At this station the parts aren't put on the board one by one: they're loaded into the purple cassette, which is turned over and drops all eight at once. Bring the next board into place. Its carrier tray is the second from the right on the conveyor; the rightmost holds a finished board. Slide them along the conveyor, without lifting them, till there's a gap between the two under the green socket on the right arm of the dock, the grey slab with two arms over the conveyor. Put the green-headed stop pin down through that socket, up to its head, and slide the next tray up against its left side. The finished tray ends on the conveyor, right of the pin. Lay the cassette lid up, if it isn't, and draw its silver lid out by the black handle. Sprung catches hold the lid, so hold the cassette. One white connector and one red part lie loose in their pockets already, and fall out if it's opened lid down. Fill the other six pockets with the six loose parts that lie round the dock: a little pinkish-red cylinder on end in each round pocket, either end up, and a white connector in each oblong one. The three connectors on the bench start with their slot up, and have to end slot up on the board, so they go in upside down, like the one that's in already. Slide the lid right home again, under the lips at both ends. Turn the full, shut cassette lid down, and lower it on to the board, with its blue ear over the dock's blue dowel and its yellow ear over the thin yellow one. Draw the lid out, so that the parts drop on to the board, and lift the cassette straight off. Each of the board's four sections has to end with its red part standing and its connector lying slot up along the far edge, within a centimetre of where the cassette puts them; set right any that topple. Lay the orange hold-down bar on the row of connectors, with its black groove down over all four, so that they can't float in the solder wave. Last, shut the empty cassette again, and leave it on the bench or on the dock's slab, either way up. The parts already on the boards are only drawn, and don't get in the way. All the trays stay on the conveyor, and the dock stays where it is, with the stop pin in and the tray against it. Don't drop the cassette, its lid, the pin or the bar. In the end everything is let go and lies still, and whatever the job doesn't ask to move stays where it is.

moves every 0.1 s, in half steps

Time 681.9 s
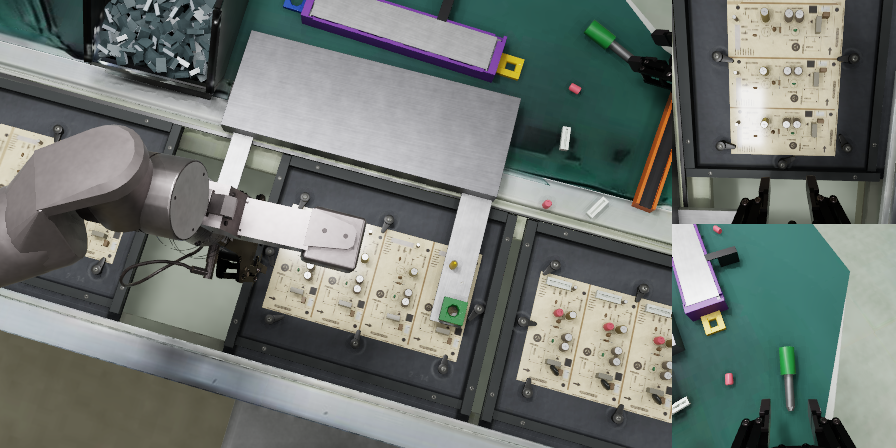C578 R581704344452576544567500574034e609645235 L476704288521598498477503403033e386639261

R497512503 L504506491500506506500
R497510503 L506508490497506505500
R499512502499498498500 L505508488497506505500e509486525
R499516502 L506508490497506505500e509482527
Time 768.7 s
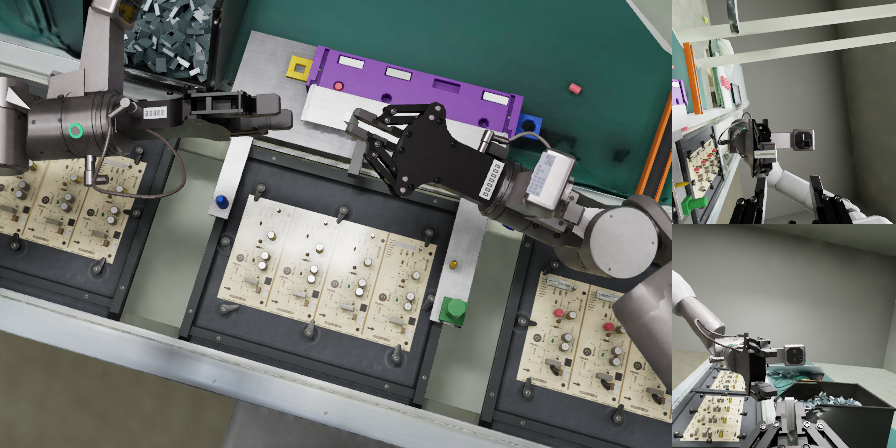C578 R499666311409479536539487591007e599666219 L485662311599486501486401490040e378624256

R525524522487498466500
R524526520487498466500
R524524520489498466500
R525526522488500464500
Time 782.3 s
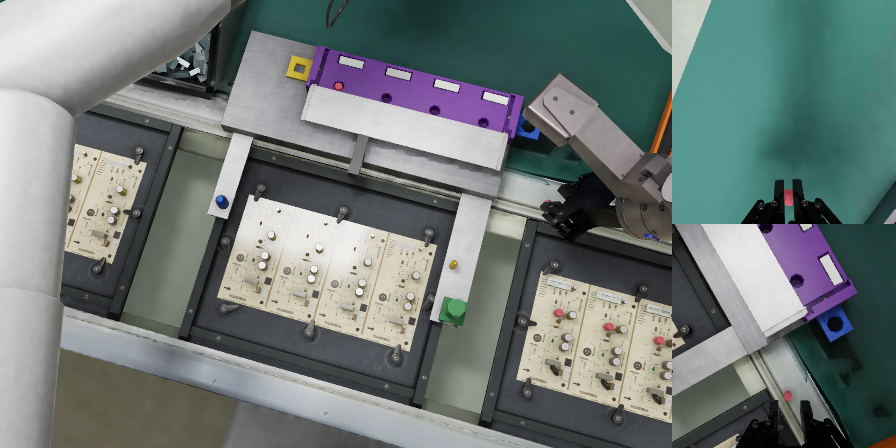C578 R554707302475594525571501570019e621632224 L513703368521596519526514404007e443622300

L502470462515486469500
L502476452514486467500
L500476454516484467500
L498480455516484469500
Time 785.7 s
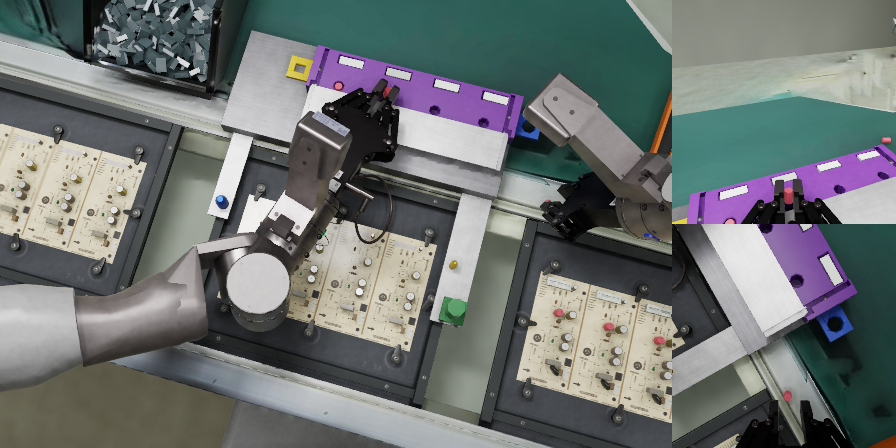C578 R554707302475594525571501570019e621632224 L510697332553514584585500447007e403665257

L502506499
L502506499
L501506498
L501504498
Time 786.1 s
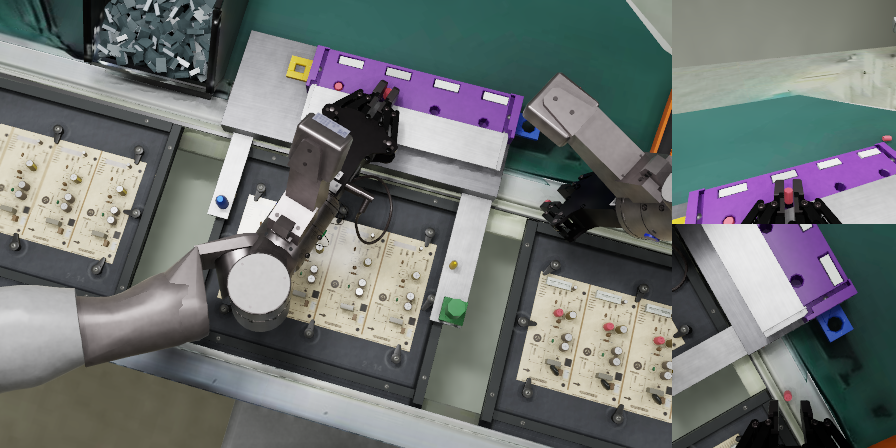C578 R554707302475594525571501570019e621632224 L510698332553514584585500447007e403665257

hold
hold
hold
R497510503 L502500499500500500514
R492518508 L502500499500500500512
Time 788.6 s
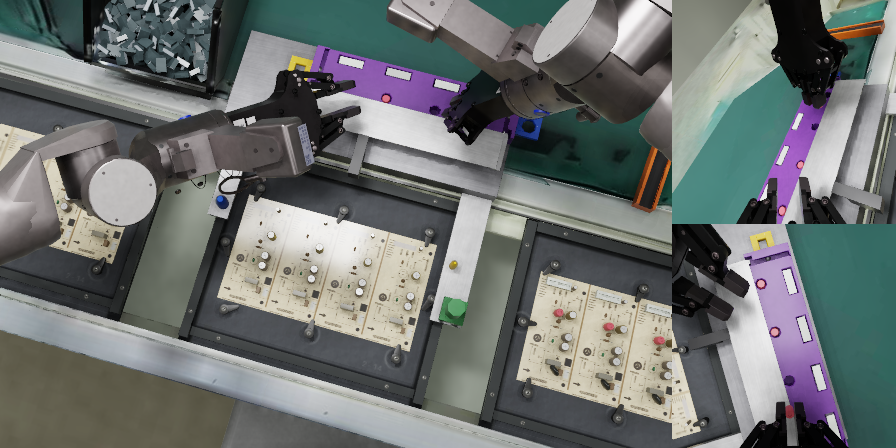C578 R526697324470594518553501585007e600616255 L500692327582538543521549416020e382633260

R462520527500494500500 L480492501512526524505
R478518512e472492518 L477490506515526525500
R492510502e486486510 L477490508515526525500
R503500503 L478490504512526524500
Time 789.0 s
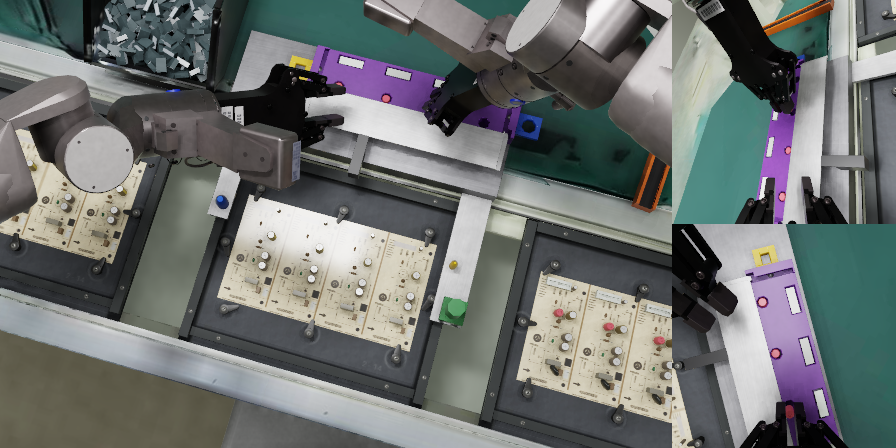C578 R521699327469594517551501586007e594615259 L496692325581551527491558419024e381629260

L479488506514526523500
L479490506514528523500e501500504
L481490505512528524500e503502505
L483490505512526524500
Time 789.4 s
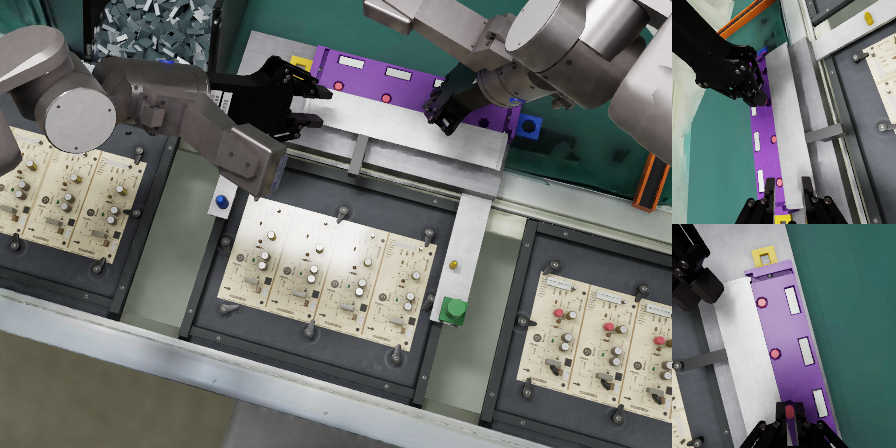C578 R521699327469594517551501586007e594615259 L492692324575564516464560429024e382628261

L484490502514526523500
Re497486503 L485488504514528523500
Re497484503 L484488502512528524500
R503500503 L485488504514528521500
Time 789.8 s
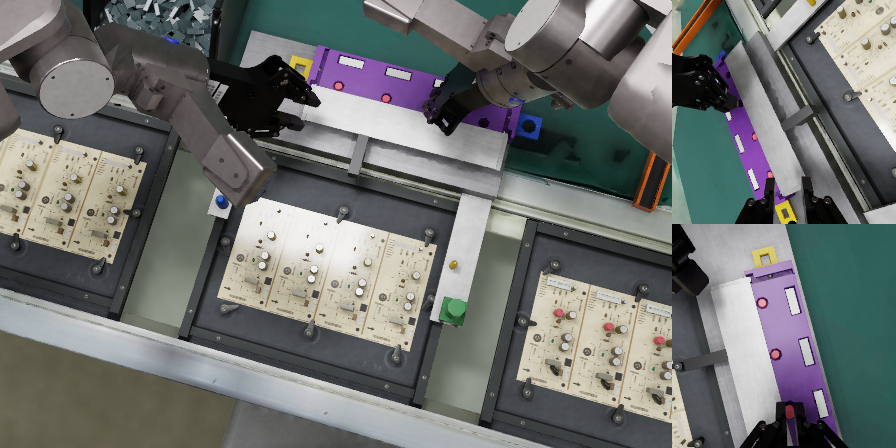C578 R521699327469594517551501586007e593613259 L488692322565576507440557444024e384628264

L485488504514528521500
L484490502512528524500
L486488502512528524500
L486490502514528523505
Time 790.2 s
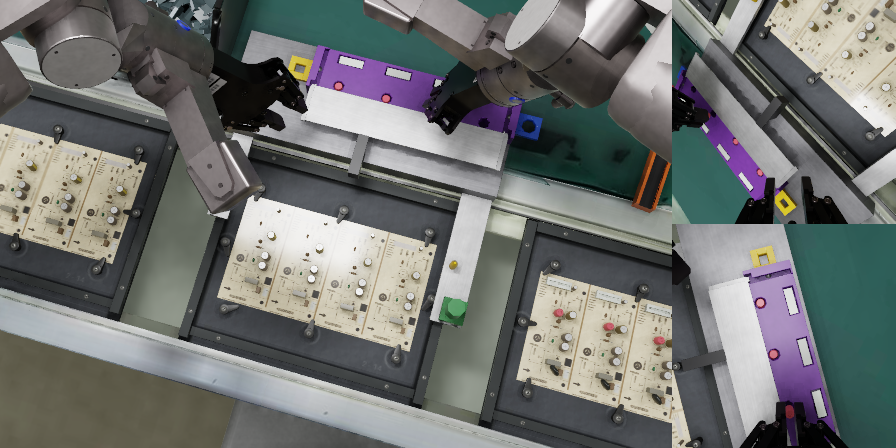C578 R521699327470594518551500586007e593613260 L483692322551586501421548463025e386629269

L486492502514528523505
L485492498512528524500
L485492498512528524500
Re496486501 L485494500512528524500
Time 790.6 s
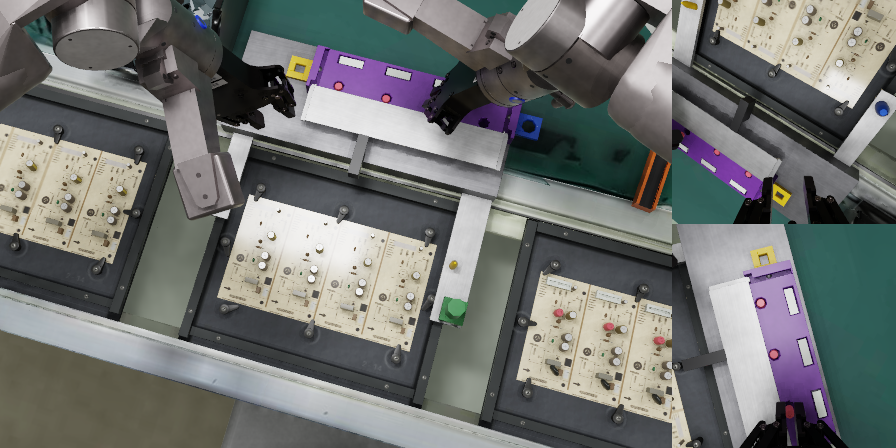C578 R521699327469594517551501586007e593613260 L479692321535594500408535484029e390629273

Re497486503 L487494497510528522500
R504500501 L487492497511530524500
L483494498512530524500e515472525
L494494500507516512500e506466515
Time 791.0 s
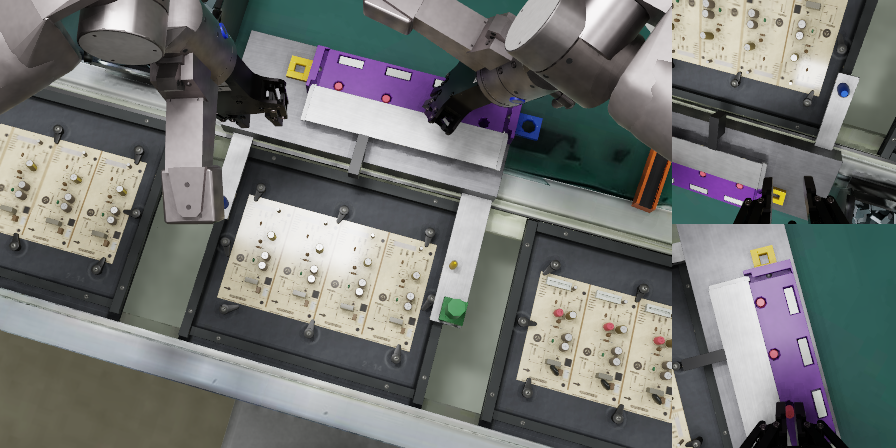C578 R521699327470594517551500586007e593611260 L476691320520598501402520505029e393627278

L492494500507514512500
L487494499509518516500
L491496496508520514500
L489494499508518514500
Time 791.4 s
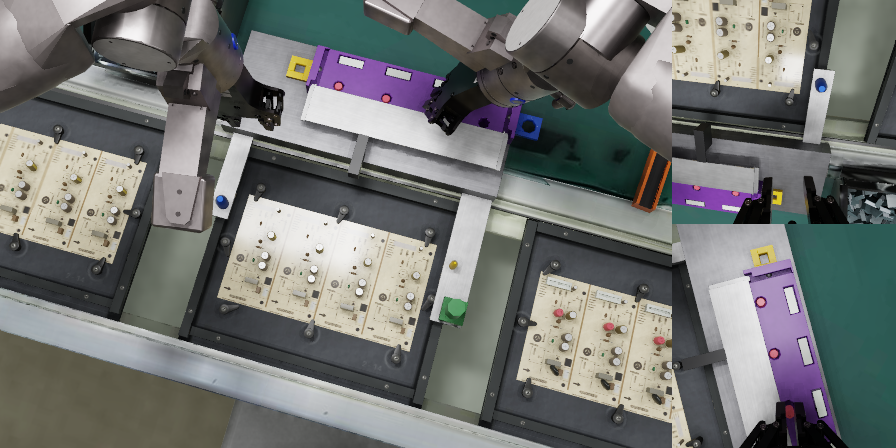C578 R521699327470594517551500586007e593611260 L474691319510599504402510517029e395622280

L487496499509520518500
L487494499509520518500
L494494500506512509500
Re496490501 L499496502
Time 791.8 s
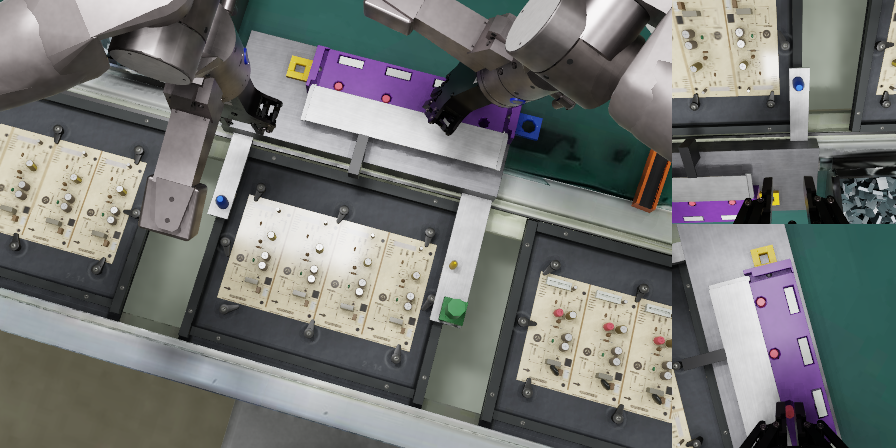C578 R521699327469594517551501586007e593611260 L472691319502600508404500527029e396616282

Re496490501
hold
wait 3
R498504501
R500508500
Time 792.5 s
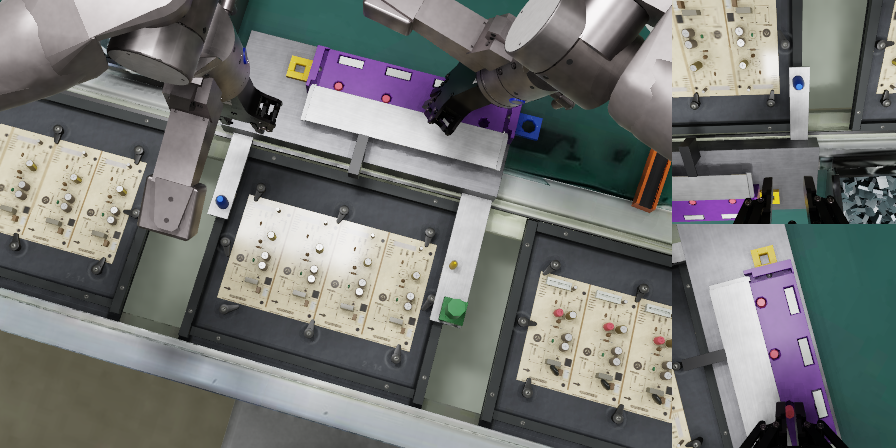C578 R521699327469594518551500586007e592610260 L472691319502600508404500527029e396616282

R500510500
R502510499
R502508499
R502508501
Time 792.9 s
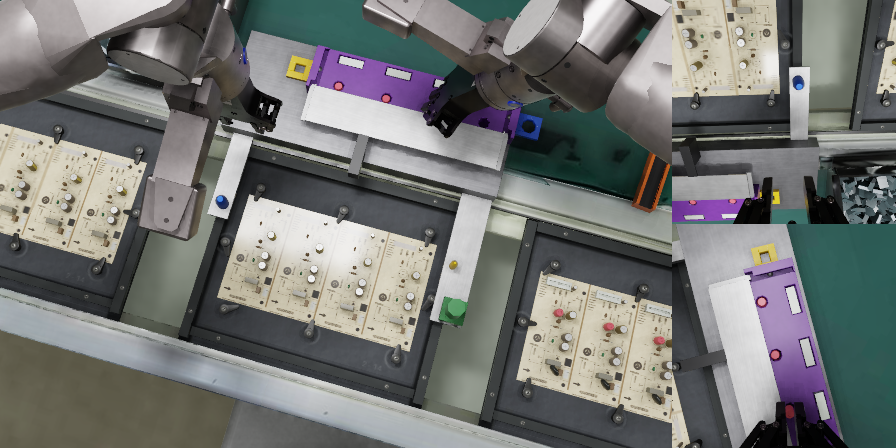C578 R521701327469594518551500586007e592611260 L472691319502600508404500527029e396616282

R502508501
R502508499
R502506499
hold
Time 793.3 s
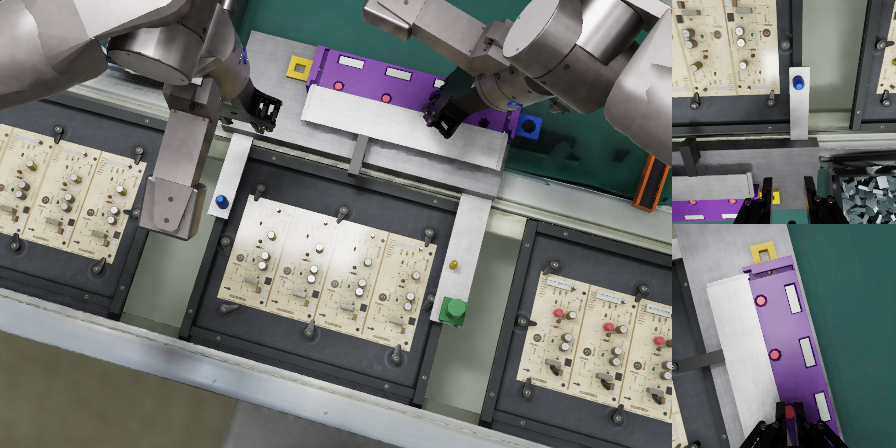C578 R521701327469594518551500586007e592611260 L472691319502600508404500527029e396616282

hold
hold
R500500500499500498514
R500498500500500500512
R500498500500500500510
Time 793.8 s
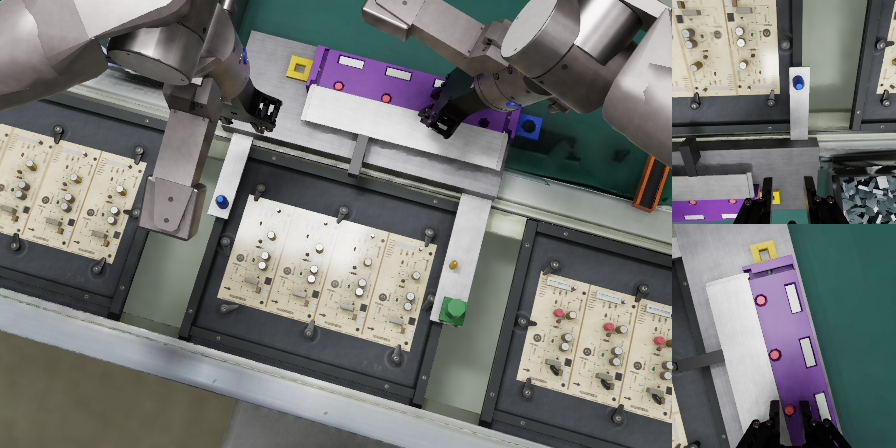C578 R521702327470594517551500586018e592611260 L472691319502600508404500527029e396616282

hold
hold
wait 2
R516468504499500496500
R531436508496500493500
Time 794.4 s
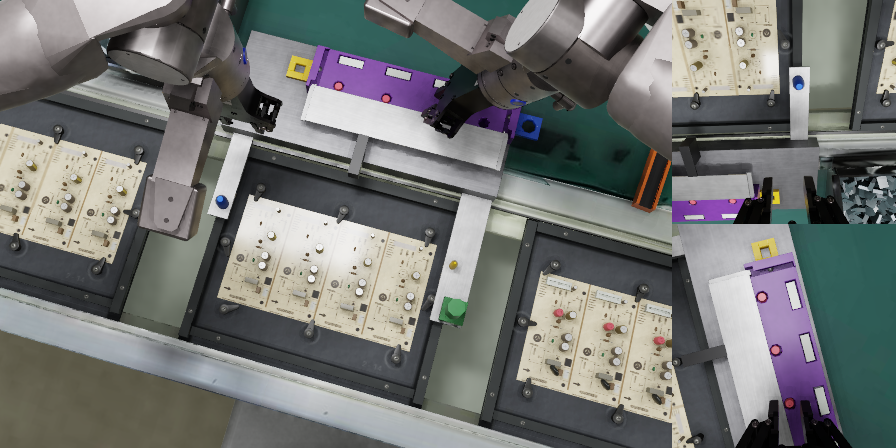C578 R522698327471594515550501586020e592609260 L472691319502600508404500527029e396616282

R555446520497500488500
R571476527496502485500
R579496524491502484500
R548496518495502491500
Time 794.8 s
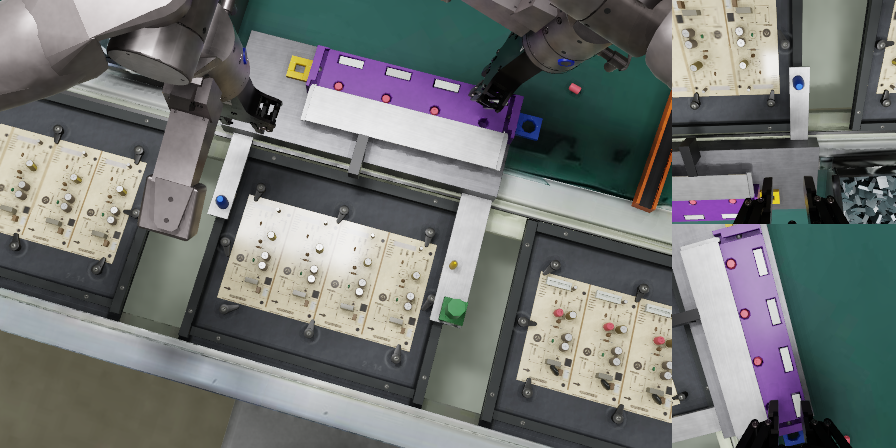C578 R534693330479597511550501586019e591602260 L472691319502600508404500527029e396616282

R547504521497502490500
R558512518494500487500
R574514522491502484500
R570520523492502486500
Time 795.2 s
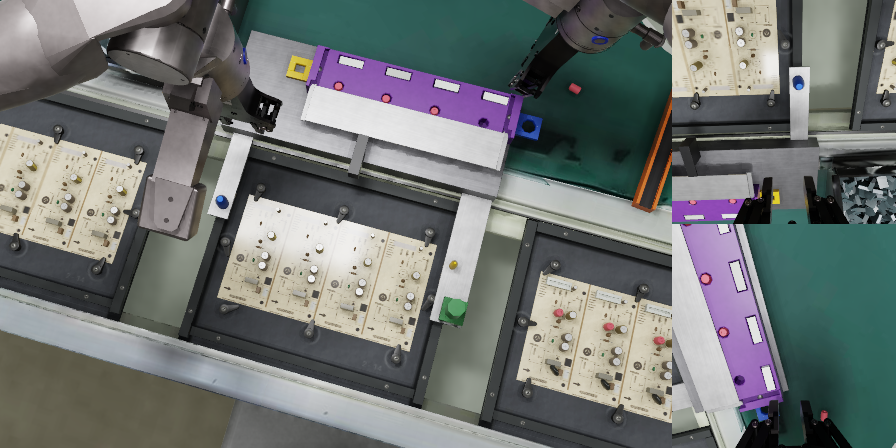C578 R546695333488599506551501586019e587601262 L472691319502600508404500527029e396616282

R566528522494500485500
R560532517494500487500
R542524511495502491500
R529526509497502495500
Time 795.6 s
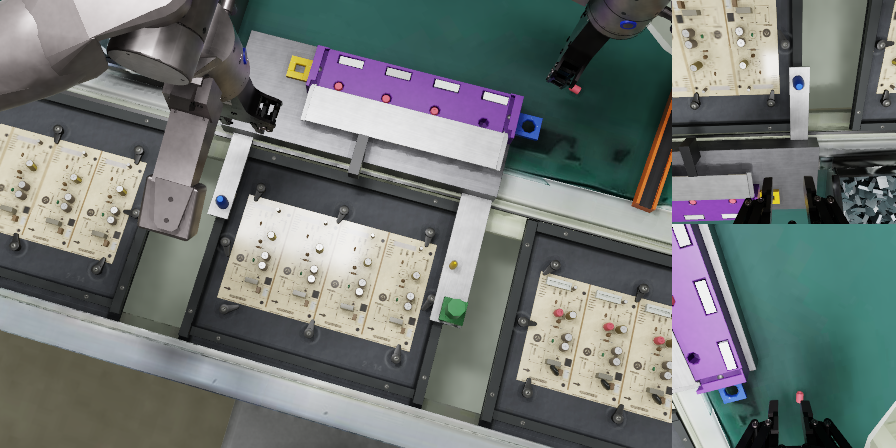C578 R557700337495600503552500586020e583603264 L472691319502600508404500527029e396616282

R520530505497500497500e495532505
R517530502e499534504
R508524500498502499500
R511520501
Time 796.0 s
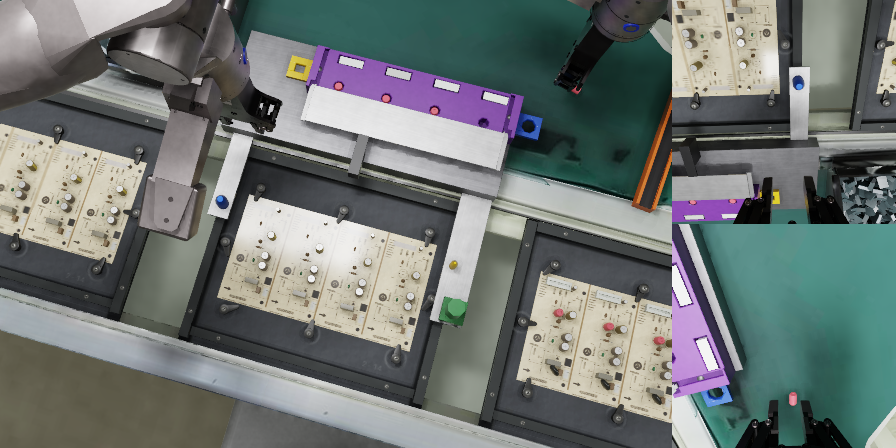C578 R559704337497600502552500586019e582608265 L472691319502600508404500527029e396616282

R509518502
R511516501498500499500
R509514502
R509516502499500496500
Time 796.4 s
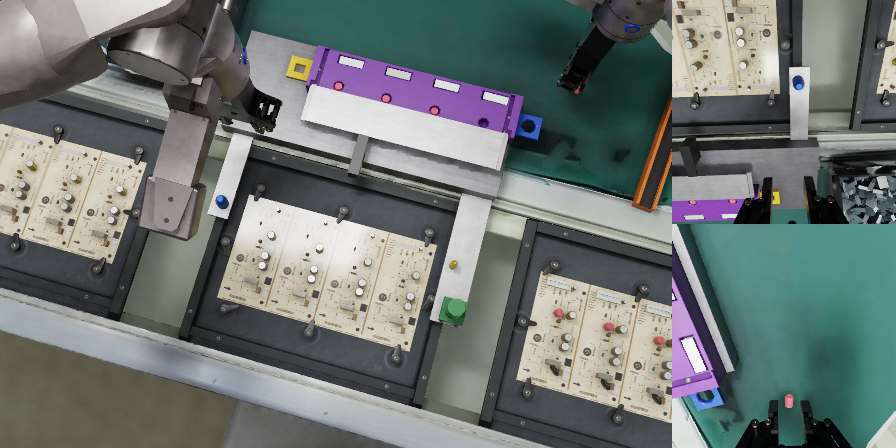C578 R561707338499600501552500586020e581610265 L472691319502600508404500527029e396616282

R506514500
R502508499
Re506510498
Re506510498
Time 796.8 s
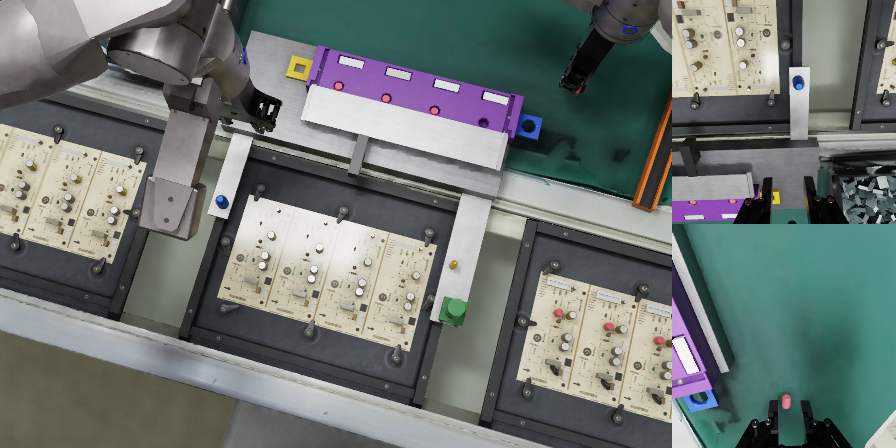C578 R562708338500600501551499586020e580611265 L472691319502600508404500527029e396616282

R499504498
R501502498
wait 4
R502512499 L514502496
R502524499 L525502493
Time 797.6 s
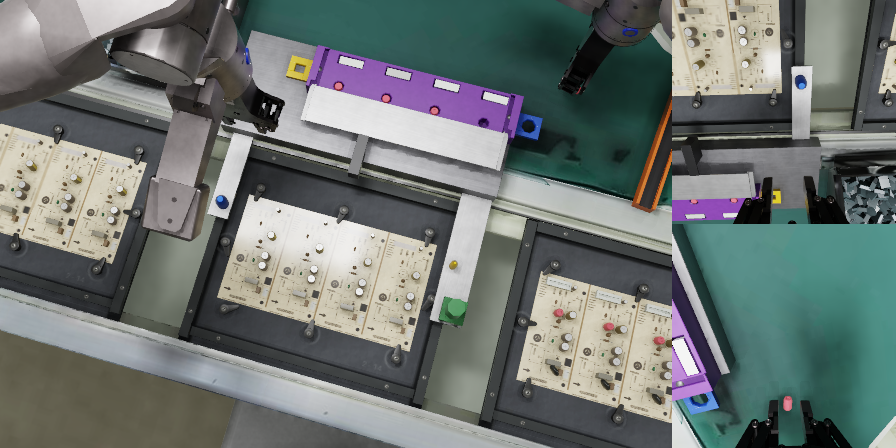C578 R562709338500600501552500585020e581612265 L473691319502600508404500527029e397616283

R500530500 L534504489
R499528498 L534506487e527476522
R500520500500500500494 L534508487e528468521
R500514500500500500494 L529504492
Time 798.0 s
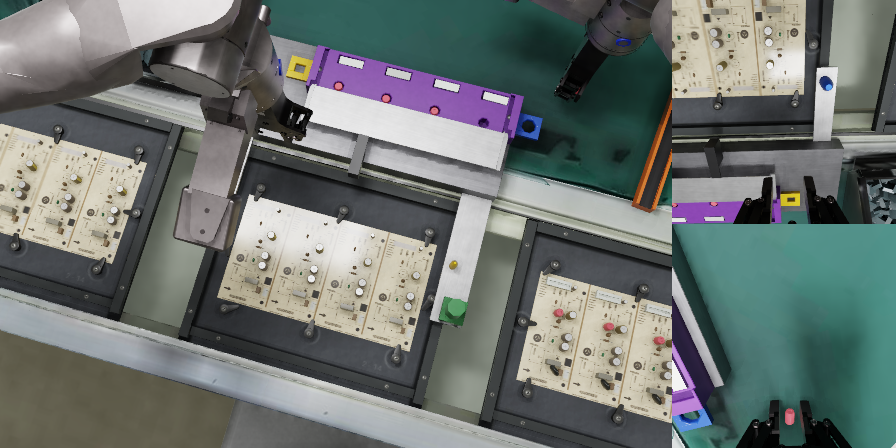C578 R562714338499600500552500585017e580615266 L480692317503600508404500527029e402613287

R501506502500500500490 L531504492
R500504500500500500491 L533504491
R500472500500500500493 L532504489e532472520
R498444499502500501495 L532506489e534464520
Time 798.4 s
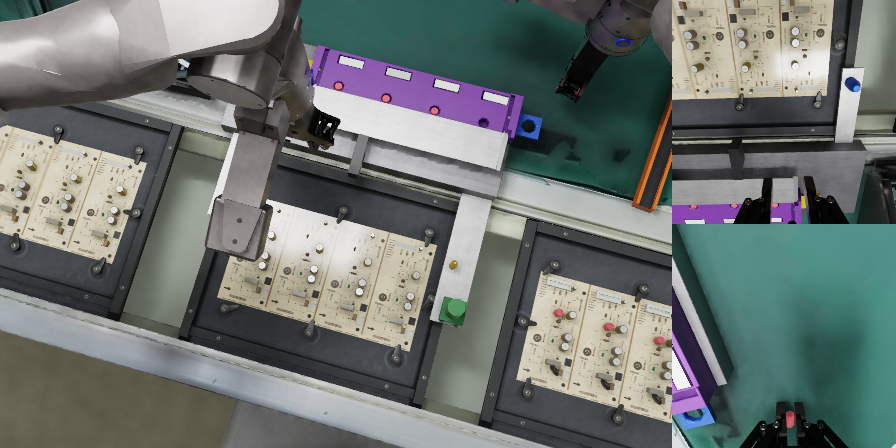C578 R562711337499600500552500585007e582614265 L486693315503600508404501527029e407610290

R494438502510506508495e554468477 L530504494
R487450499518510512495e574480466 L531504494
R478466489522512519504 L533504491
R472472487525512522500 L532506489e540468516
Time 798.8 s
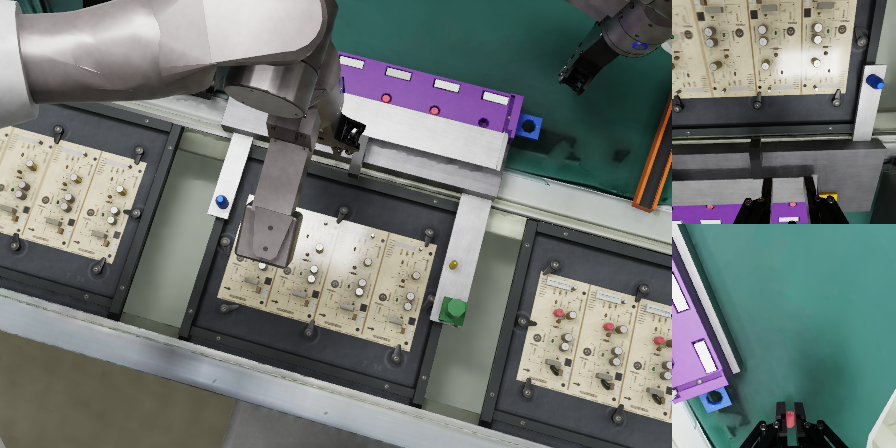C578 R559702338491599514559493581007e595611258 L493693313503600508404501527029e413607293

R475478484527514522500 L532506489e543460515
R472484481527516522500 L528502497
R470486479525516524500 L530504494
R472486479525514524500 L533506491
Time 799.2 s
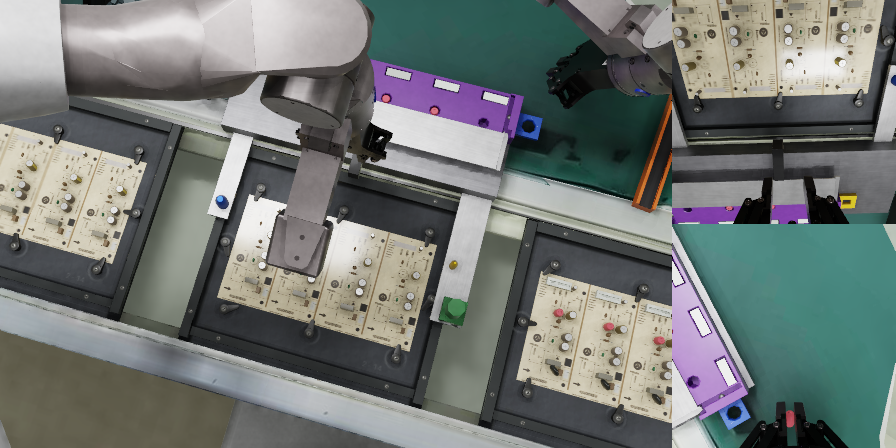C578 R554698336480591536569487571007e609618246 L499694312502600508404500527029e419602295

R472488481527514524500 L521504492e533470506
R472490481527516522500 L509502495e525462502
R472496479525516522500 L497498505
R472496479525514522500
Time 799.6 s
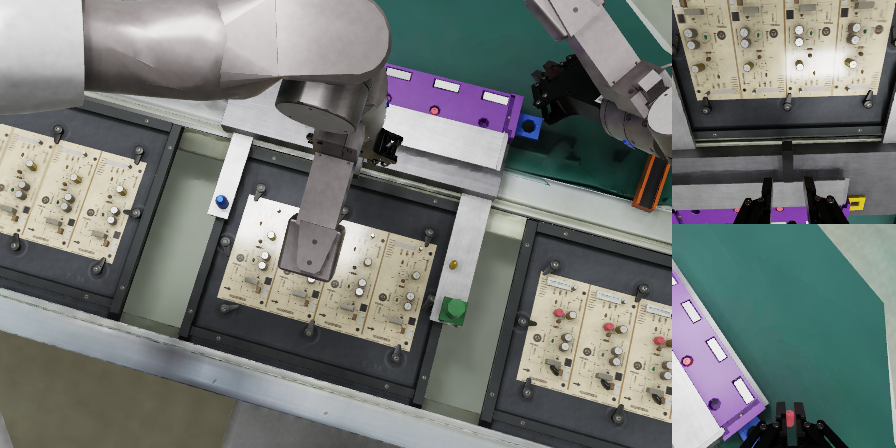C578 R549694334472578556579485560007e616627235 L501694311503600508404500527029e423598296

R473500478525514522500
R473502478527516522500 Le514476498
R473506478525516522500 Le516472498
R473508476525514522500 L497500505
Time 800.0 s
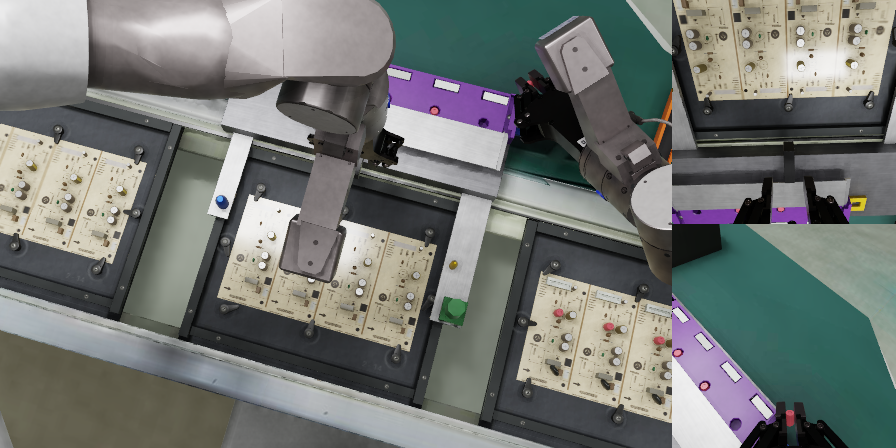C578 R544693331469559574587486547007e619635226 L501694311503600508404500527029e425594296

R474508480527514522500
R473514478524514520500
R473518476522516521500 Le510484497
R471516477525516522500 Le512480497
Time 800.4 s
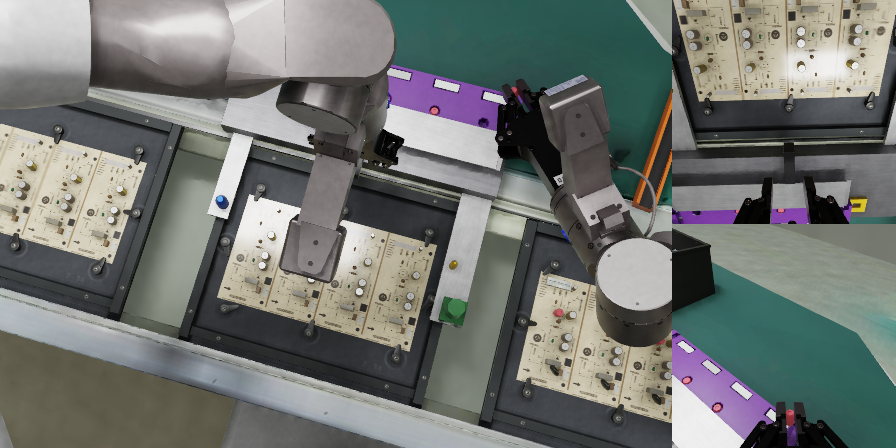C578 R540692329471537588594491534007e617643221 L501695311503600508404501527029e425593295

R469516477522512521500
R476520481517510516500
R484516488514510513500
R489518490509506510500
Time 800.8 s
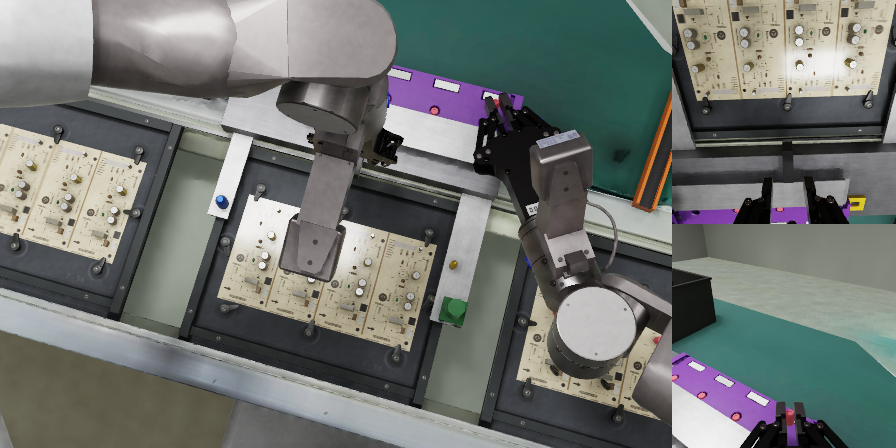C578 R536693326475522594596498527007e613650220 L501694311502600508404500527029e426592295

R490520492506504507500
R495518495505504505500
R492518494505504505500e483526492 Le508488498
R497516495e487520491 Le508486498
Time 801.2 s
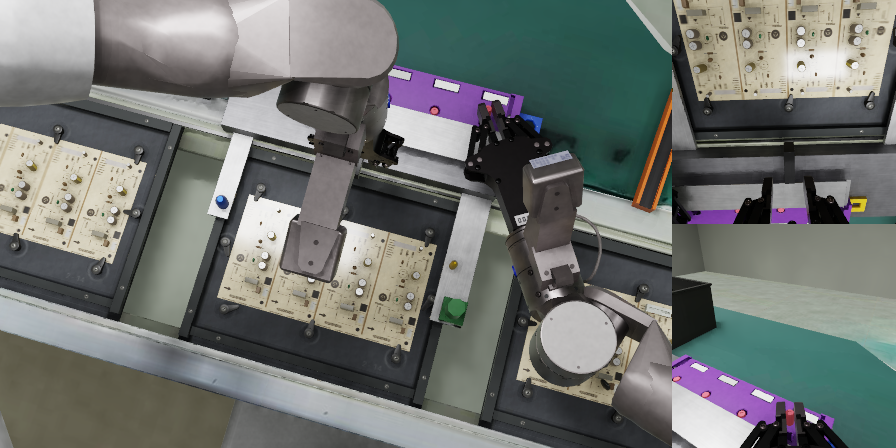C578 R535695326476517596597499524007e611654220 L501695311503600508404501527029e427591295

R497512497
hold
hold
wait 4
R501504498
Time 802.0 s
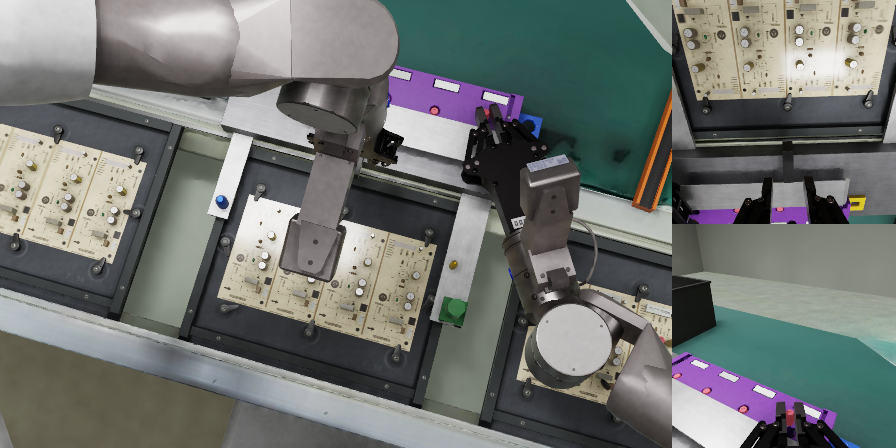C578 R535697325477517596597500524007e610655219 L501694311502600508404500527029e427590295

R501508496
R501510498
R499510498
R499508498
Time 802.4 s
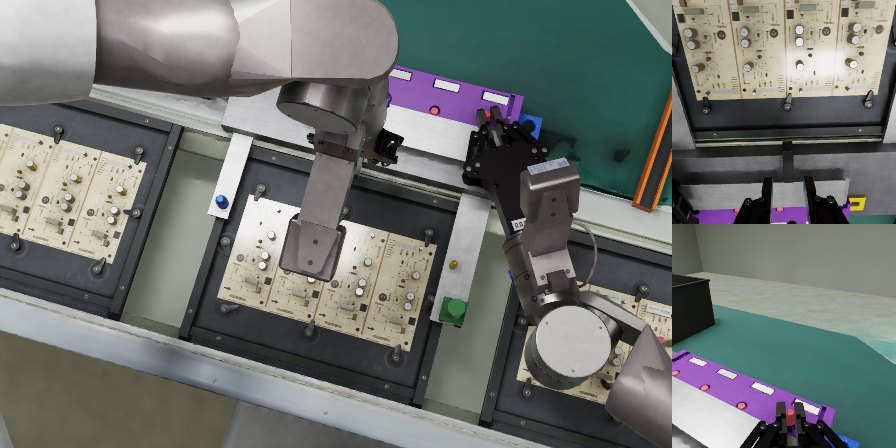C578 R535698325477517596597500523007e610656219 L501694311502600508404500527029e427590295

R498508499
R498508499
R498506499
R498506499
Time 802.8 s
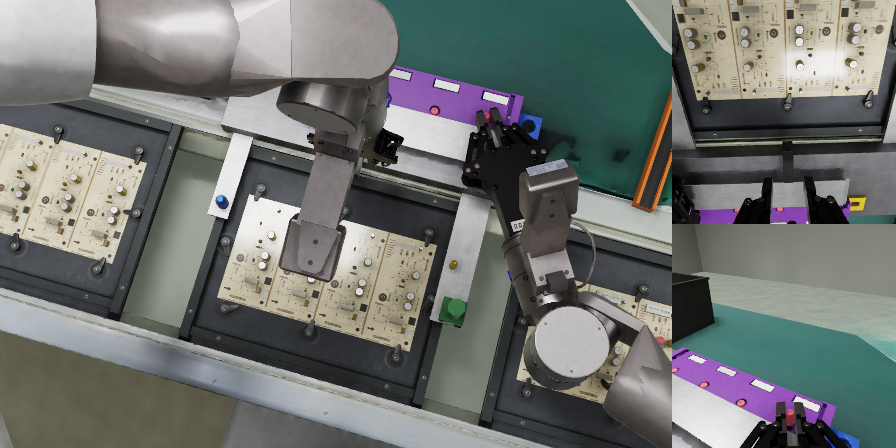C578 R535699325477517596597500523007e610656219 L501694311502600508404500527029e427590295

R498504499
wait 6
R499500498
R499502496
hold
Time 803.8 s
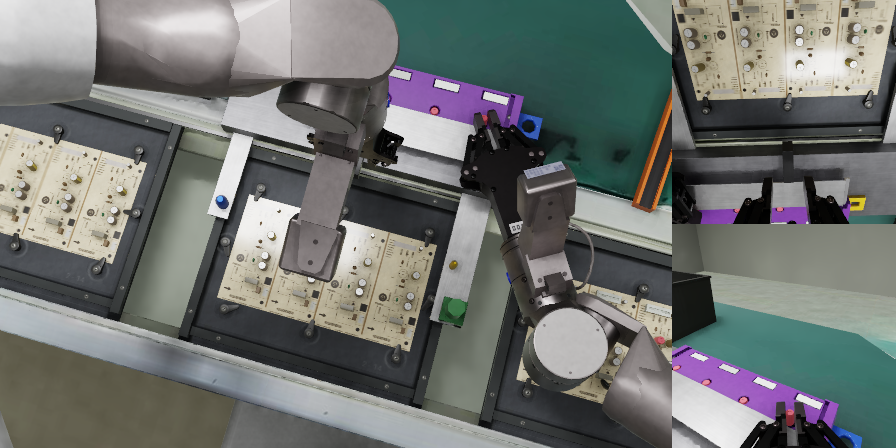C578 R535700325477517596597500524007e609656219 L501694311502600508404500527029e427590295

hold
hold
hold
R502500499
R502502501
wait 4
R500500500500500500514
R500498500500500500512 L499500498
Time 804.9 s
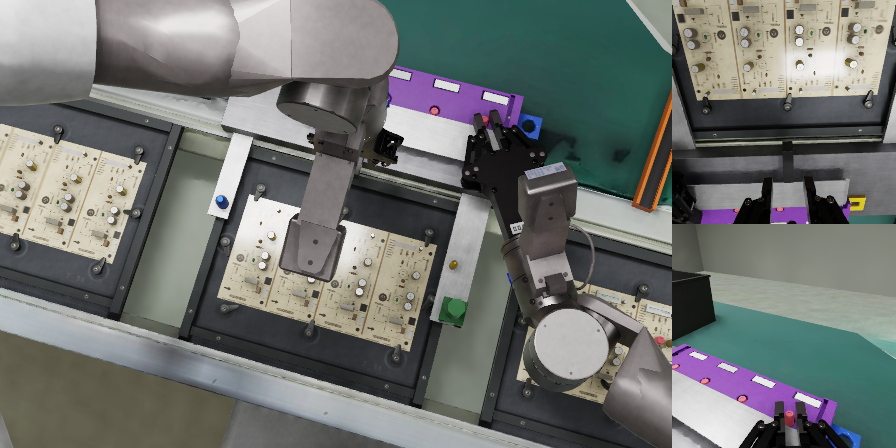C578 R535700325477517596597500524014e610656219 L501694311502600508404500527029e427590295

R500498500500500500510
hold
hold
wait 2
R504474501498496499500
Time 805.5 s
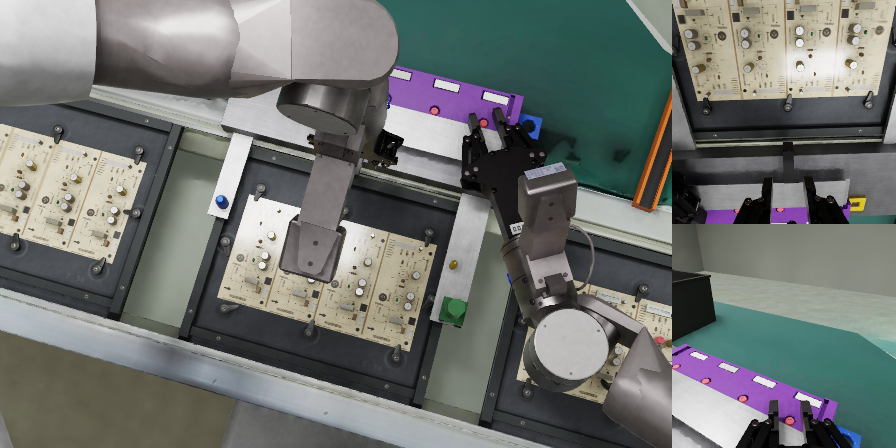C578 R535700324476518595597500524019e610655219 L501694311502600508404500527029e427590295

R506448500495490495500
R516452504494482491500
R521474503491474488500
R530494502488474485507
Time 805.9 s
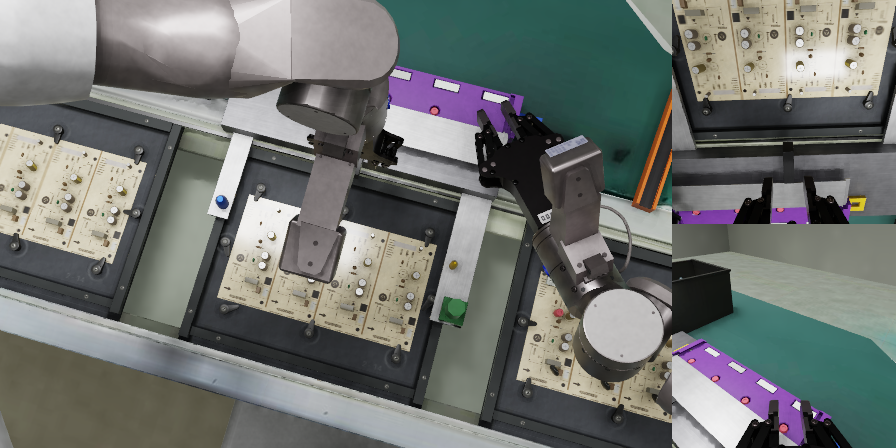C578 R537694324463527589592496539020e617647217 L501694311502600508404500527029e427590295

R530494502488472485507
R527498501488472485507
R532500504487472483500
R533500506487472483505
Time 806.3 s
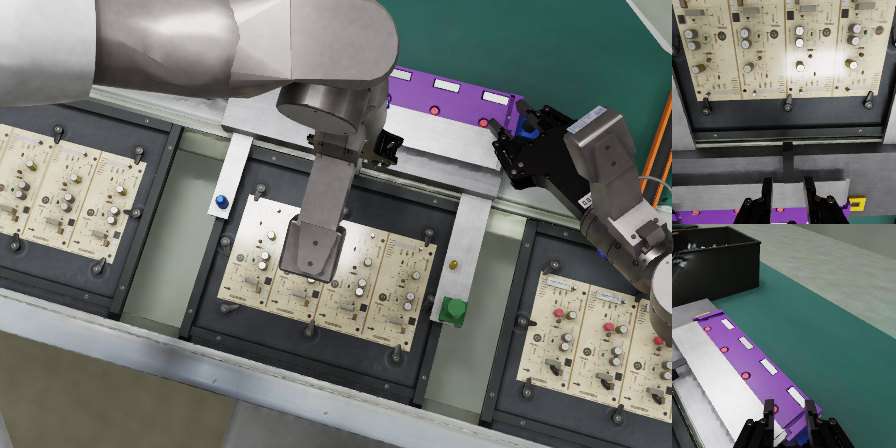C578 R540695322448541575580493559028e622638215 L501694311502600508404500527029e427590295

R535498507487472483500
R533500506487472483505e505480505
R533500506488474485500e503484512
R531498508488474485505
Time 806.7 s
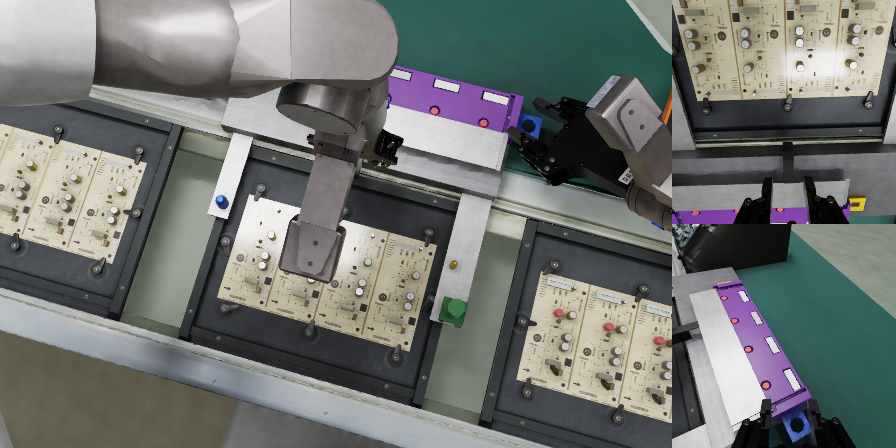C578 R546696322439554558565492576034e623633217 L501694311502600508404500527029e427590295

R529500507487472483500
R529498507488472485505
R529500507488472485500
R527500507488474485500
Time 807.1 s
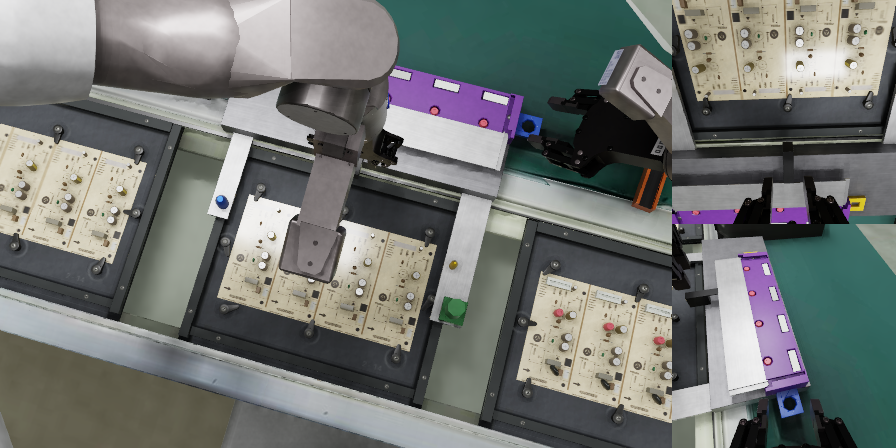C578 R550697321435566538547495588039e622629223 L501694311502600508404500527029e427590295

R520500507490478486500
R519500507493482489500
R516502504493484489505
R516502504491484490505
